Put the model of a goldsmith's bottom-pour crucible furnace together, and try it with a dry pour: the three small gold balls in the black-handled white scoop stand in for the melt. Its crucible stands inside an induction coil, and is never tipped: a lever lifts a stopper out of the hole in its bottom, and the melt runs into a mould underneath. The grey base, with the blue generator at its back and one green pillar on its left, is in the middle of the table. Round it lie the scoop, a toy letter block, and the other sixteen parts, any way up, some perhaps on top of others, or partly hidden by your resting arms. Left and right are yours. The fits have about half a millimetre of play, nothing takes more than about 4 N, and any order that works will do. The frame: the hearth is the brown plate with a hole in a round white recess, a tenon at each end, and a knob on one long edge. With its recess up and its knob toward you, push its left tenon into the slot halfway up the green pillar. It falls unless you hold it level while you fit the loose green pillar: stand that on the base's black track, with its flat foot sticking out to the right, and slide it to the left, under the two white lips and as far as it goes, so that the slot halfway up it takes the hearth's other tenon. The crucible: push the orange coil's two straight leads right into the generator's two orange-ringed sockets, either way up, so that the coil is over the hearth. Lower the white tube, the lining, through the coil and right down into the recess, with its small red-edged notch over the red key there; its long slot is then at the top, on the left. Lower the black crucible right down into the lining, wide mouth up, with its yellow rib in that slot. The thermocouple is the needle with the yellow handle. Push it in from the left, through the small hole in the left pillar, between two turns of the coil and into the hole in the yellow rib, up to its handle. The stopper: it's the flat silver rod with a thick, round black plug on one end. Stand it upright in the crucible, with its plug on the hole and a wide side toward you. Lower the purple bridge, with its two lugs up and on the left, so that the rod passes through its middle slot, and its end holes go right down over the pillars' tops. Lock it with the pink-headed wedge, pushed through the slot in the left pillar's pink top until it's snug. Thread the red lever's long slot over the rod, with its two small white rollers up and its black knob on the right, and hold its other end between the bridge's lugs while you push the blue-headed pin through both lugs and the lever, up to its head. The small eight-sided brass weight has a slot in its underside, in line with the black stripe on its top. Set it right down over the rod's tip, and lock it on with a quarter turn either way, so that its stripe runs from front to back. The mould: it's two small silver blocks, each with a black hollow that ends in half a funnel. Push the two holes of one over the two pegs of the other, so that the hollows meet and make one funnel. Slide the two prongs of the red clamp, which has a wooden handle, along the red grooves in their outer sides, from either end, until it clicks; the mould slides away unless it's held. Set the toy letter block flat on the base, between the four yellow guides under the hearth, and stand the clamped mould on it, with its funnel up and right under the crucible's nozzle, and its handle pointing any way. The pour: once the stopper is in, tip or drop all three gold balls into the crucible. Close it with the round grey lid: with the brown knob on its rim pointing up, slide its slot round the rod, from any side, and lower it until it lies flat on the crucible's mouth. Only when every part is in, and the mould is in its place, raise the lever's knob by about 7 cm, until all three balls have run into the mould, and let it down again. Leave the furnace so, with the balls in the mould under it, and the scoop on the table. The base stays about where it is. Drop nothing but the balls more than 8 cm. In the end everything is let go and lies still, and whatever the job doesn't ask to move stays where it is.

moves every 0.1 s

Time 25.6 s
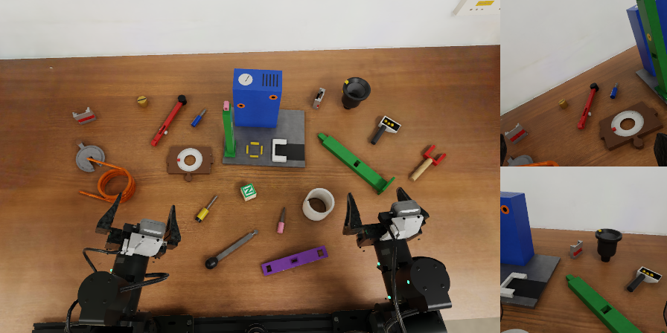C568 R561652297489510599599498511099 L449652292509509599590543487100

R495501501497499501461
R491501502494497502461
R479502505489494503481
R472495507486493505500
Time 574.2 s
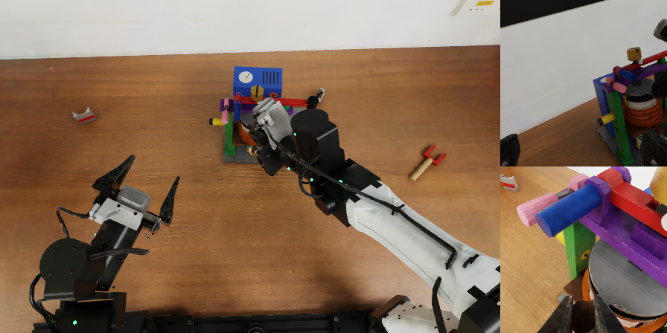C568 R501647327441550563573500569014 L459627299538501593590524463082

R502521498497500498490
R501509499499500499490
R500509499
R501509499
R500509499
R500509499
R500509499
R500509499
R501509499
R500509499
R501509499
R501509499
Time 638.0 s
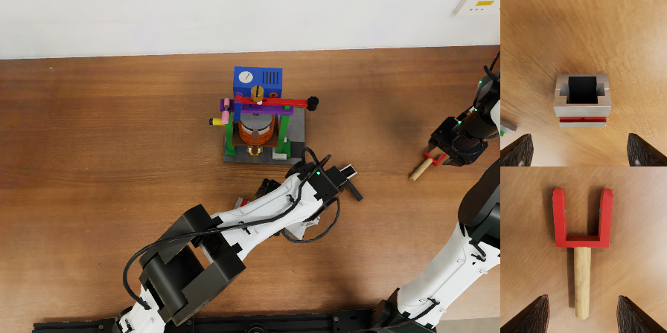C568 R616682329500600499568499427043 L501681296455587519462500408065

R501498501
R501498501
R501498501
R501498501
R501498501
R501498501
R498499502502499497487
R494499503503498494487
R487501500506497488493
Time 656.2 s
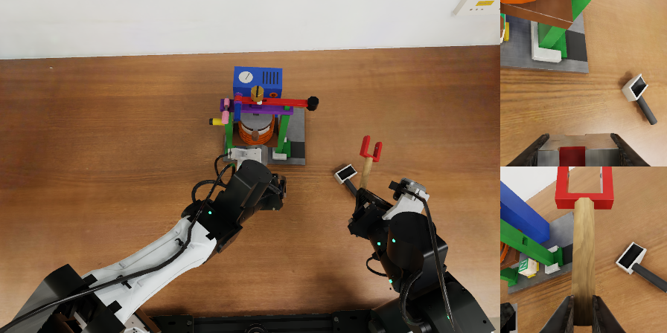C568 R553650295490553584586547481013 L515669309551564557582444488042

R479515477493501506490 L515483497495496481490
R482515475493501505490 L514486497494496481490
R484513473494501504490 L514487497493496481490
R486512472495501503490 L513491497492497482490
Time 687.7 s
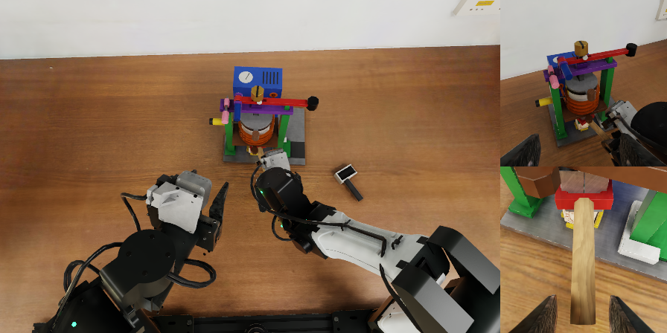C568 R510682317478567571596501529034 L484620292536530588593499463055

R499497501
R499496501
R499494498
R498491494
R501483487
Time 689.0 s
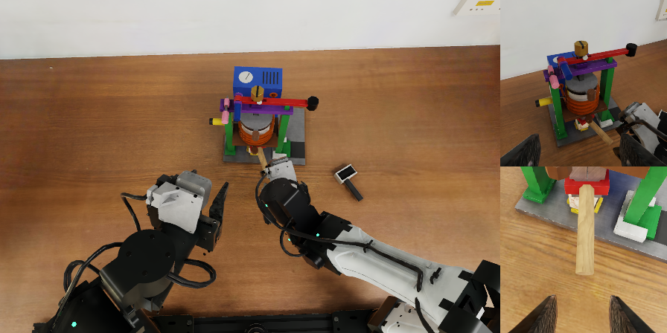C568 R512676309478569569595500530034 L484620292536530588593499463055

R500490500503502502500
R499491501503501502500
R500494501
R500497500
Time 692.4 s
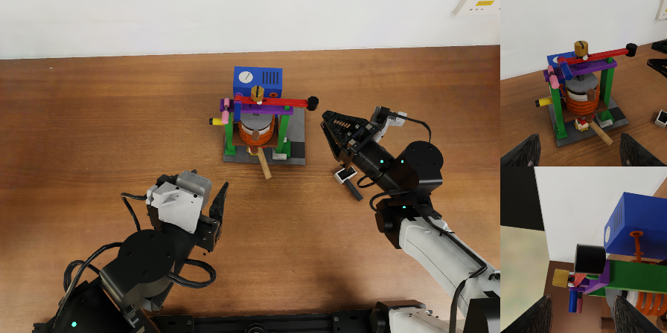C568 R537635330433504575512599505039 L484620292536530588593499463055

R512507498492492510500
R506507502493492509500
R502507505494493507500
R501508508494494506500
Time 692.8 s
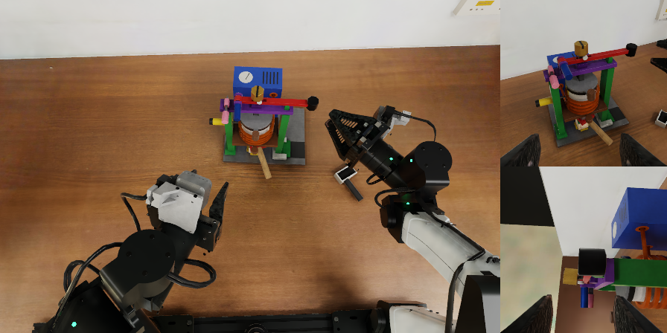C568 R538636330429500571502600502039 L484620292536530588593499463055

R499504509496496504500
R497500509498497502500
R496498510
R496496511
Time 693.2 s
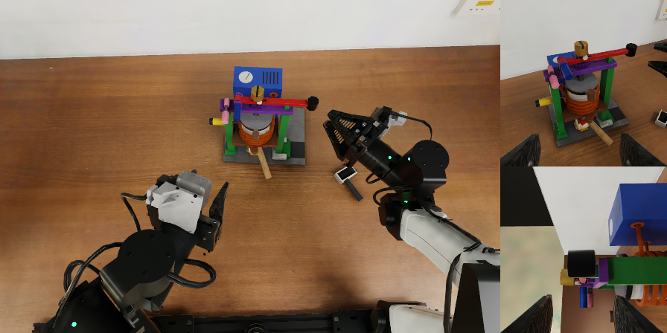C568 R538637331429501570499600498039 L484620292536530588593499463055

R496496510
R497496509
R498496509
R499497508
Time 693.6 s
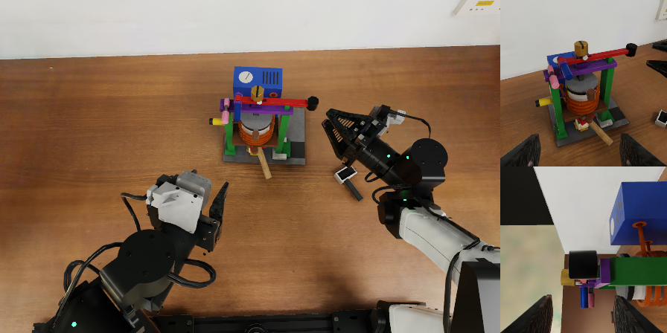C568 R537637331428501570499600498039 L484620292536530588593499463055

R499497508
R499497508
R499498506
R499499503
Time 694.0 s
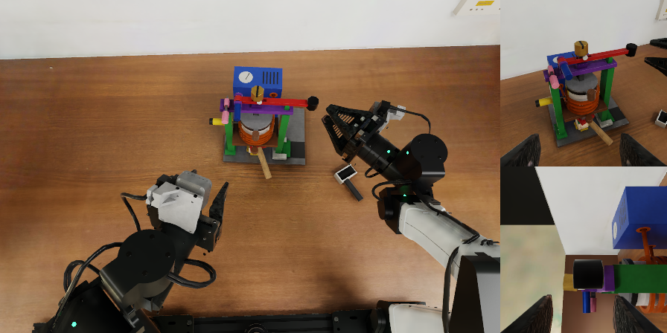C568 R537636333428500570499600499039 L484620292536530588593499463055

hold
hold
hold
hold
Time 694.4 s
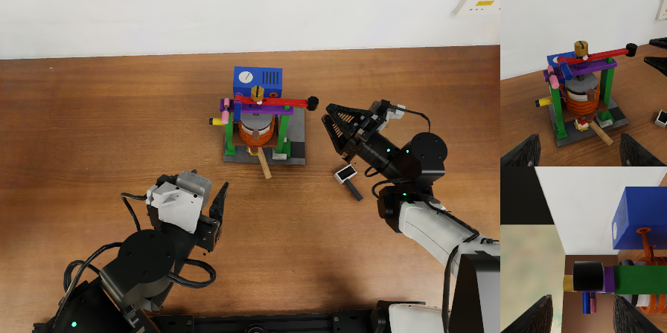C568 R537636334428500569499600499039 L484620292536530588593499463055

R497501502
R495501504
R490501509
R488500512
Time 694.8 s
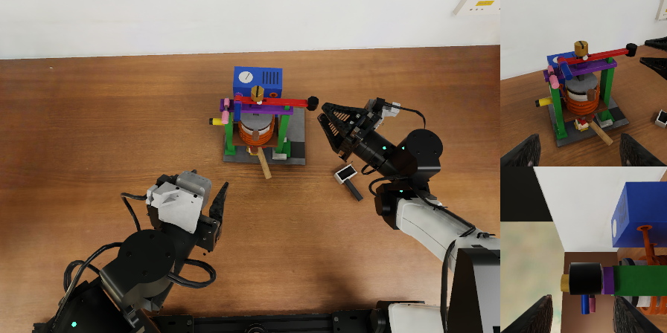C568 R535637334427501568499600498039 L484620292536530588593499463055

R491500511
R494500511501502500500
R495500510
R495500510
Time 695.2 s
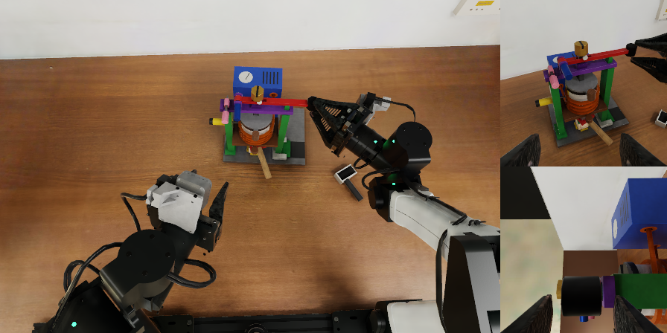C568 R531637338425501566499600498039 L484620292536530588593499463055

R495499509
R497499508501502499500
R497499508
R497499508
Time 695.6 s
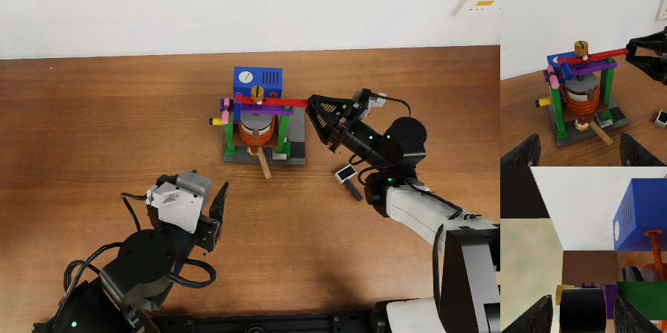C568 R530637339425501566500600498039 L484620292536530588593499463055

R497500507
R499501505500503500486
R501500504500503500486
R502500504500503500493
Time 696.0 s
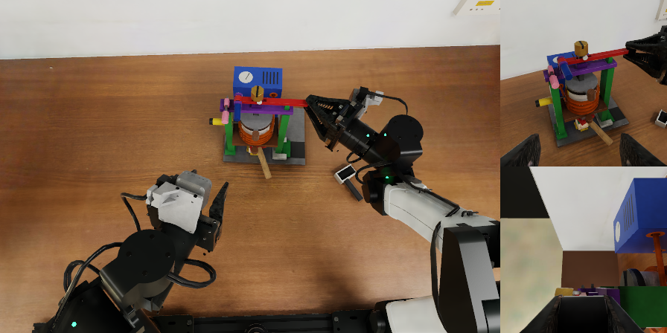C568 R528637340425501566500600498026 L484620292536530588593499463055

R502500503
R502500503
R501500502
hold
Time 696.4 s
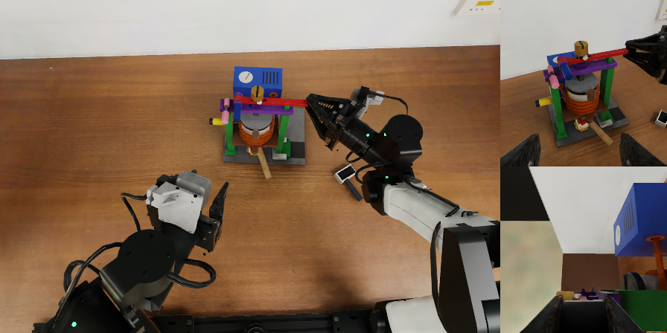C568 R529637341426501568500600499026 L484620292536530588593499463055

hold
hold
hold
hold
R500492498502500498500
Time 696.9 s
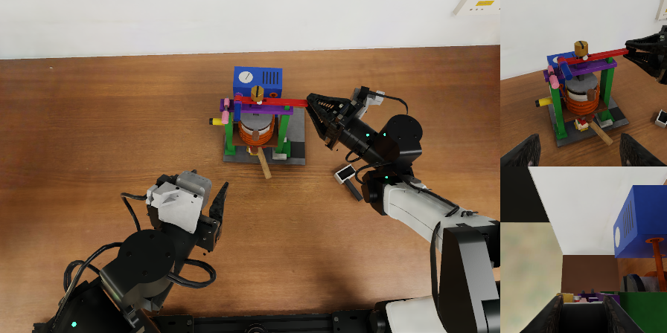C568 R529637341427502568500600498026 L484620292536530588593499463055

R500484497503500497500
R499476496504500492500
R499471495505500489500
R498464496507499486500
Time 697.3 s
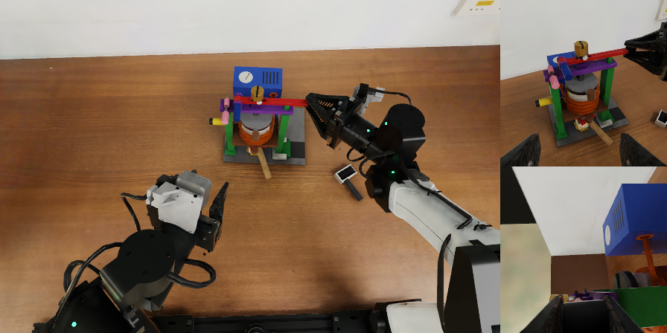C568 R529637341427512567508599491026 L484620292536530588593499463055

R498461497509499484500
R497458497511499484500
R496456496512499483500
R494456497512499484500
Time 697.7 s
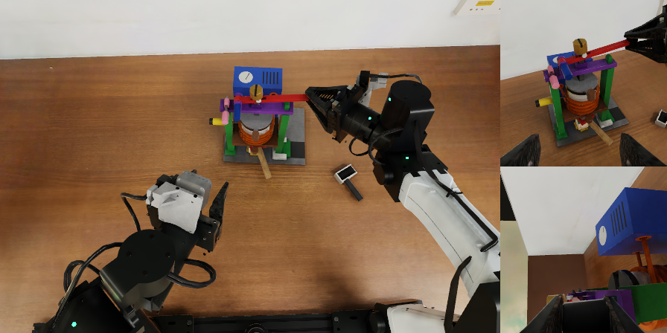C568 R528631341430527566526596488026 L484620292536530588593499463055

R494456497512499484500
R493463499510498485500
R493470500508498485500
R494476501508498489500
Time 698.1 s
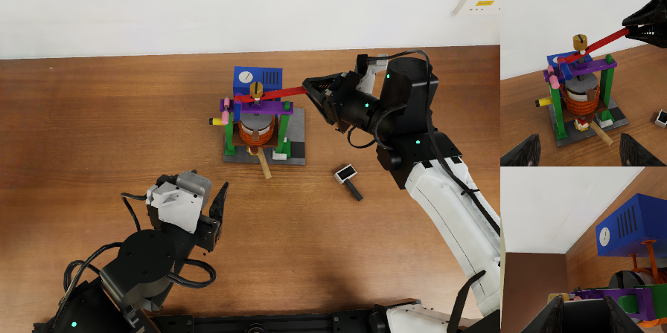C568 R526625341434536566541591491026 L484620292536530588593499463055

R495480501507499491500
R496485500505499493500
R498488501504499495500
R498489501504499498500
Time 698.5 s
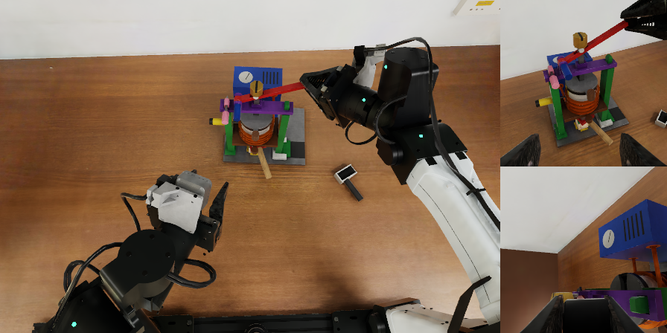C568 R524622341436539566548588494026 L484620292536530588593499463055

R499493501
R500494501
R500494501
R500494501
R500494500
R500495500
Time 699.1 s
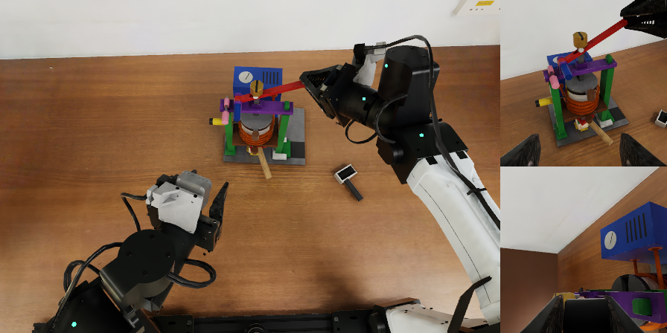C568 R524621341436539566548587495026 L484620292536530588593499463055

R500496500
R500497500
R500497500
R500498500
R500498500
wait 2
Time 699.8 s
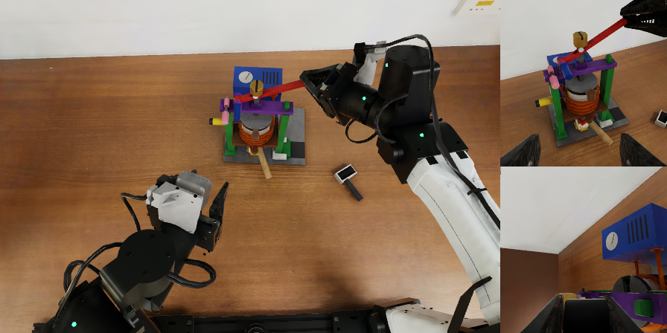C568 R524621342436538567548588496026 L484620292536530588593499463055

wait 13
R505501498500501502500
R509503496500502505500
R511511494499501509500
R512522492497500513500
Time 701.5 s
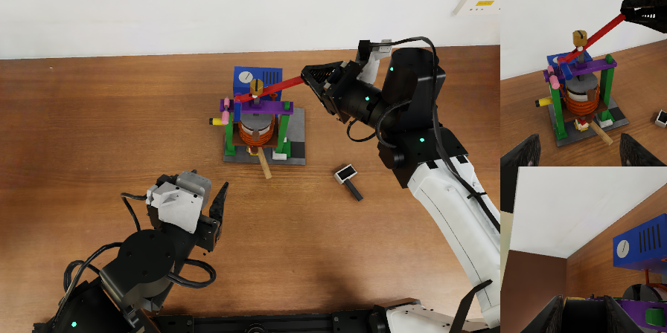C568 R525618342435530570543590502026 L484620292536530588593499463055

R512537494493500515500
R509547495489499516500
R507547494488498517500
R506547494487498518500
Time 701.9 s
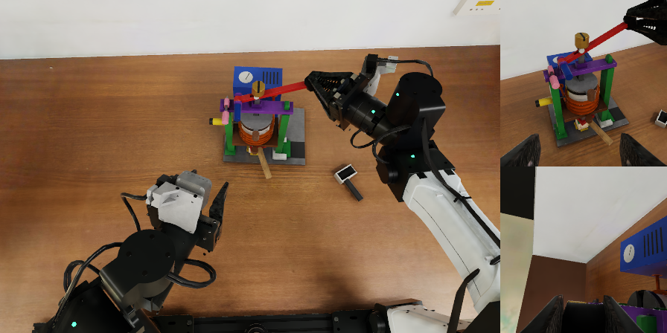C568 R528622343431515571529596507026 L484620292536530588593499463055

R505550494486498518500
R505552494485497518500
R503551493485497517500
R503550493486497517500
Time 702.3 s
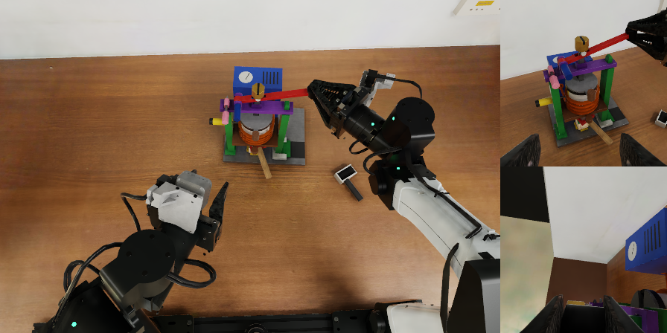C568 R529628342429502570512599508026 L484620292536530588593499463055

R502545493486497514500
R502542493485497511500
R500530495488497507500
R497518496492497504500
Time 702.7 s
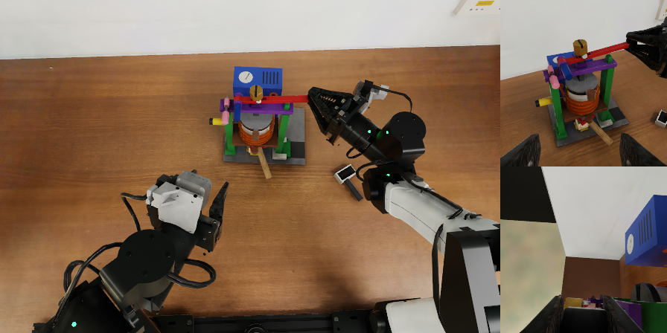C568 R529633342428498569501600505026 L484620292536530588593499463055

R497516496493498502514
R498517497494498501514
R499517497494498501507
R499517497494498501500
